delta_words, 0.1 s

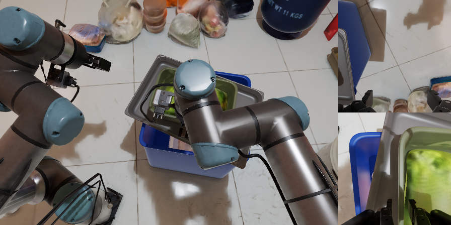R 65 657 307, 5 98 19, 25 -19 95, 30. L -220 586 462, 15 88 44, -95 1 31, 88. Camera 1016, 1 89 45, 100 -1 0

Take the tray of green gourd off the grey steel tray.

R down 1 tipaway 0 close 30
